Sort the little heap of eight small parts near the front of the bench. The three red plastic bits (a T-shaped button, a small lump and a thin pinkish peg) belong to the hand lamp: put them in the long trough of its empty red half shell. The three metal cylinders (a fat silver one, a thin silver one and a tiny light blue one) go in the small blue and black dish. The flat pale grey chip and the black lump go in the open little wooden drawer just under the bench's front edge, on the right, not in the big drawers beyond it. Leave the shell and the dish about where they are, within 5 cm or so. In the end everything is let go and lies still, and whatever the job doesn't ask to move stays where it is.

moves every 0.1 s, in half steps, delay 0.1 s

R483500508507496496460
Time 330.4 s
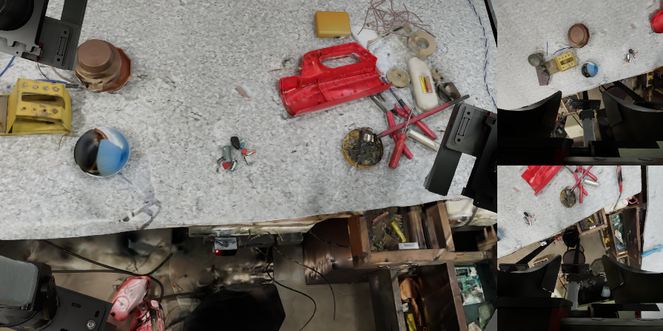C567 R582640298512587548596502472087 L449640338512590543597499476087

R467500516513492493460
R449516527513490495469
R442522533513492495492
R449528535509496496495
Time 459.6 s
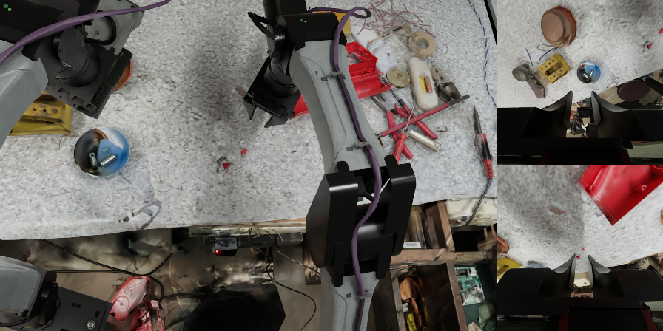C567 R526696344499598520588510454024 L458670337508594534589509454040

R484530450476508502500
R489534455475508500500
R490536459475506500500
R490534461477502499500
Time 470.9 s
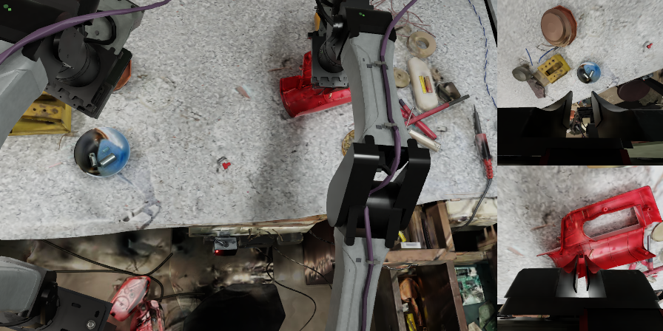C567 R558707369502593536600497504015 L458670337508594534589509454040

R501490522511500503500
R501490522511500503500
R501490522511500503500
R501490522511500503500
R501490522511500503500
R499490523511500503500
R499492521511500501500
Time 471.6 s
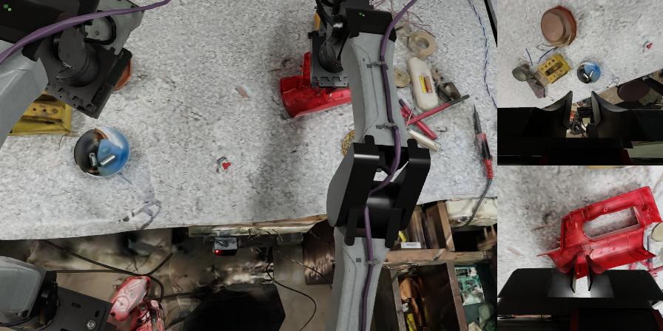C567 R558707369502593537600497504017 L458670337508594534589509454040

R498492517509500502500
R499494515507500502500
R499494511507500502500
R499494511507500502500
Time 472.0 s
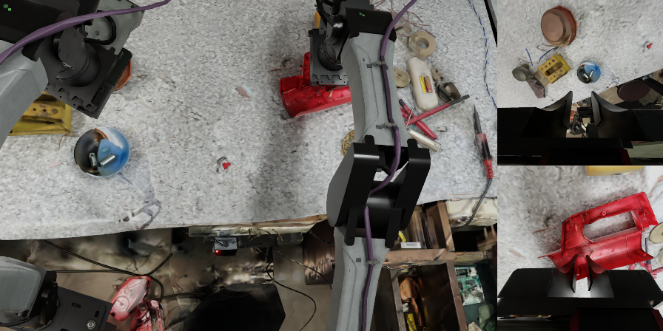C567 R558707371502592538600497504017 L458670337508594534589509454040

R499494511507500502500
R498494509
R498496507
R497494505
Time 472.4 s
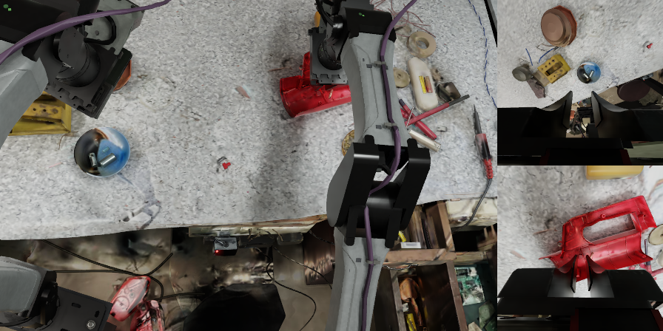C567 R558707372501592540600497504017 L458670337508594534589509454040

R497494503
R499494502
R499494502
R499492502
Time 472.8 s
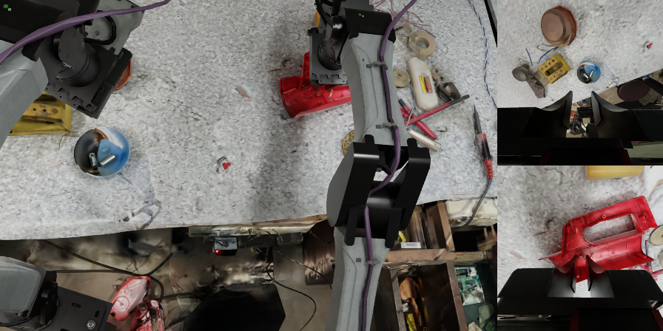C567 R558707372501592540600497504017 L458670337508594534589509454040

R499492502
R499492502
R499490502
R499490502
R498442500506500501500
R497392497511500501500
R468368471506486499513
R442362440497474495513
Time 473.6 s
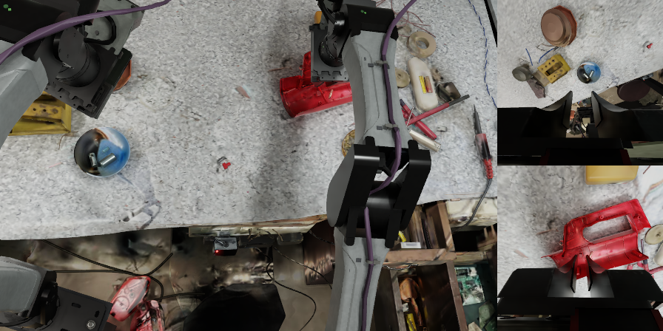C567 R558703373501591542600497504019 L458670337508594534589509454040

R421402423490468494509
R407438422490466494500
R410472427490468494500
R425490430488472495500
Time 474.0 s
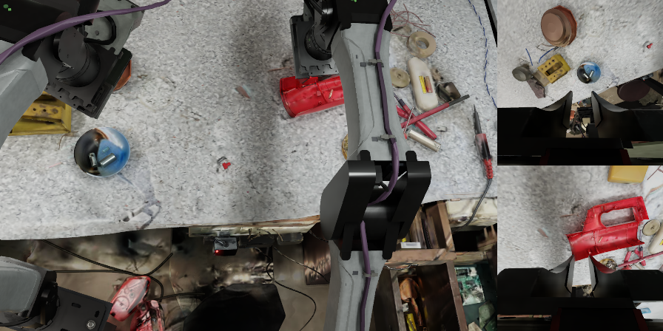C567 R547691364498592539599496516029 L458670337508594534589509454040

R434490440490474494500
R436482442493474496500
R448472455499478496500
R447468451499478496500
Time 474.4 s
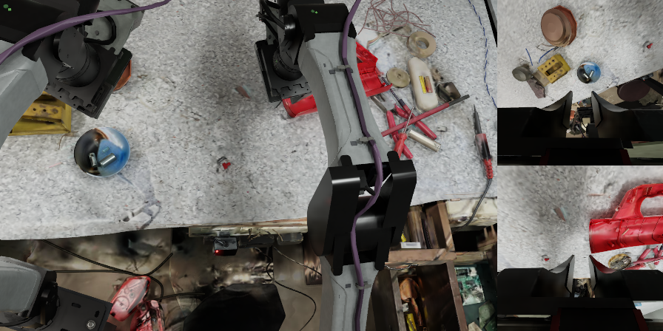C567 R535695354495596529596496529029 L458670337508594534589509454040

R445468446497478497500
R439474437493476496500
R450476446495478495500
R452482440491478496500
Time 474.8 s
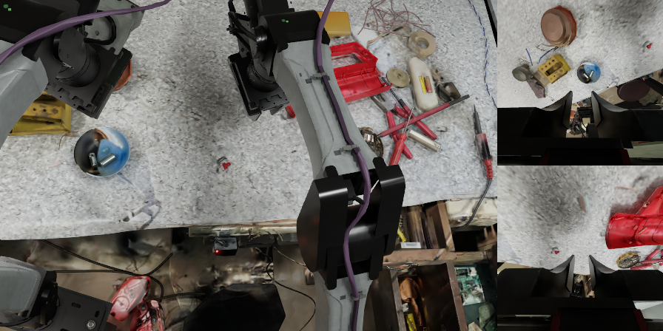C567 R526694347493596526592496538029 L458670337508594534589509454040

R456488429486478495500
R453490419482476494500
R459486426484478496500
R470502437484478496500
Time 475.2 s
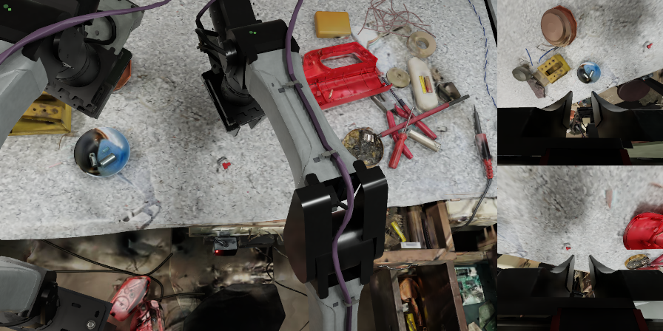C567 R517696340493598520588497547029 L458670337508594534589509454040

R484514450484480496500
R490522459484480496500
R489524466484480496500
R487528466484482496500
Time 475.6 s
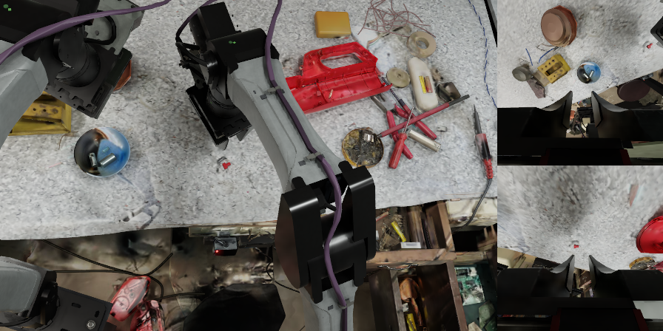C567 R514699335493599515584498554029 L458670337508594534589509454040

R490532467483484496500
R497538470484488496500
R502542473484490496500
R502540475487490497500
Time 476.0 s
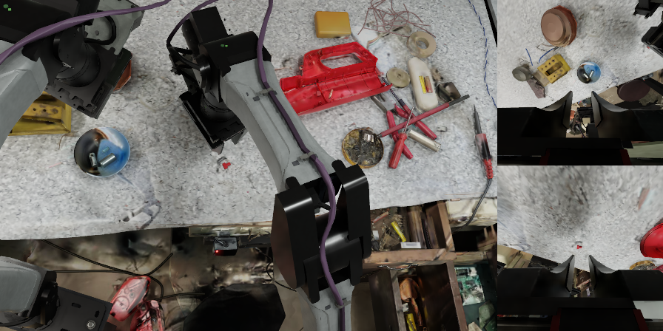C567 R512700333492599512582499557029 L458670337508594534589509454040

R498538482491490498500
R499536486491492498500
R499528488493496498500
R501522489495498495500
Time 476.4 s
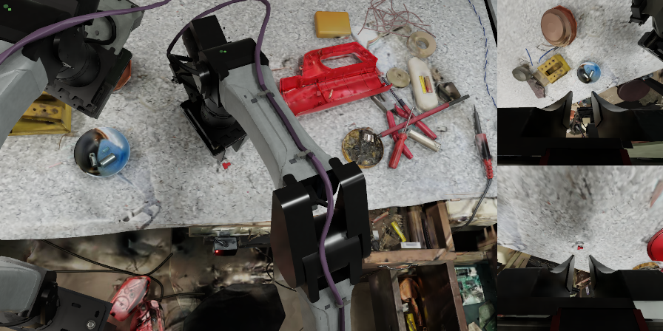C567 R513704332493599510581500558029 L458670337508594534589509454040

R503520487495498495500
R503518487493498496500
R501518485493498496500
R501516485493498496500
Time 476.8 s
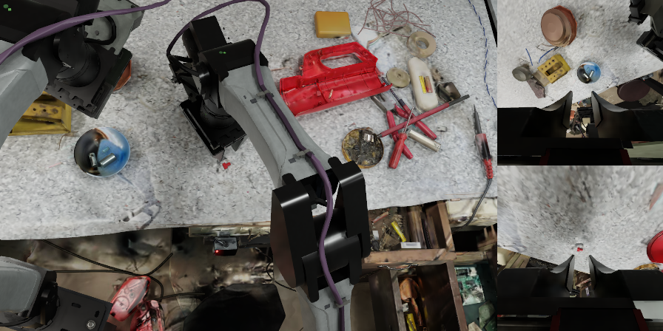C567 R512704332493599510581500558029 L458670337508594534589509454040

R501516485493498496500
R501516485493498496500
R501516485493498496500
R501516485493498496500
R501514487493498496500
R503512487495498495500
R506506490
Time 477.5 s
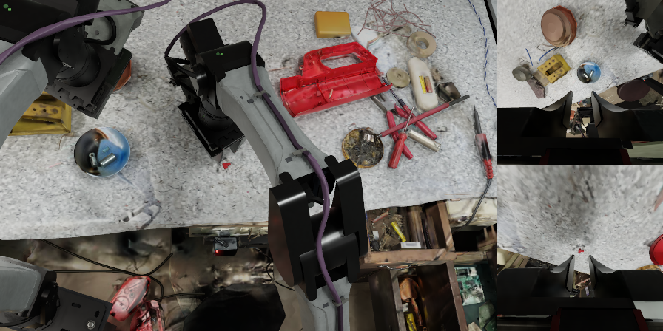C567 R512706332493599509581500559029 L458670337508594534589509454040

R506502492
R505500495
R505500495
R505498495
R505498495
R505500495
R507500494
R507500494
R507500494
R507498496
R505498497
R508510492495500497500
R512522489490500494500
R513532485488500493500
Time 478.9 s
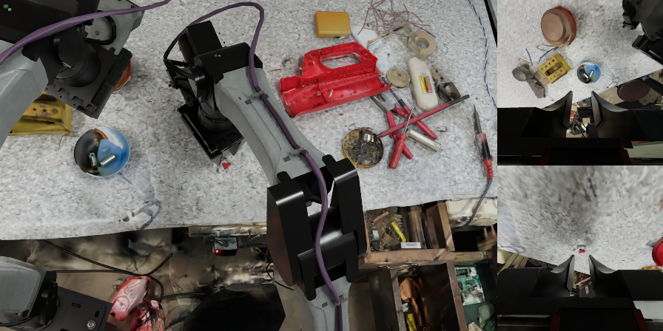C567 R512707331494600508581500559029 L458670337508594534589509454040

R513538485486500493500
R513534485488500493500
R511530487488500495500
R510512491493500496495
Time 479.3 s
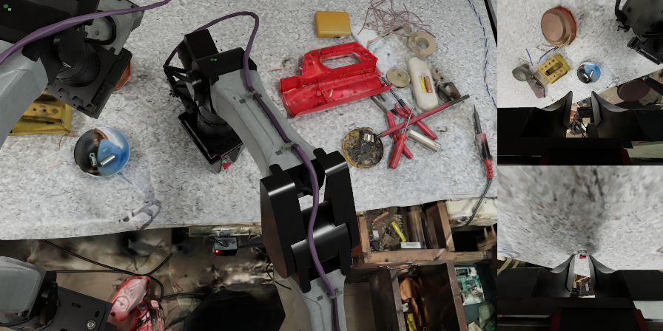C567 R513712329496600503581502559029 L458670337508594534589509454040

R509500494497500497495
R509500494497500497495
R507500494496500499495
R507500494496500499495
